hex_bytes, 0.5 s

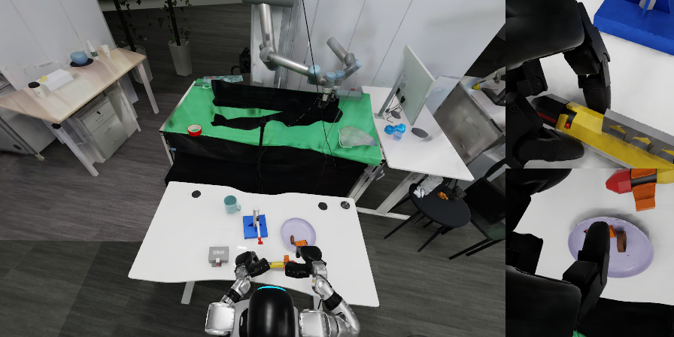R 237 1010 324, -17 98 -6, -26 2 97, 46, tips -11 55 133, -10 112 130, -48 45 62. L 48 1140 347, 48 87 -8, -6 -6 -100, 27, tips 5 -71 131, 6 -104 130, -40 -46 63. Camera 1163, 2 75 66, 100 -2 0

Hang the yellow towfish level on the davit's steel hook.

8008008008008008007C68008008008008008008008008008836B939387A6AC757FFF800800800800800800800800800
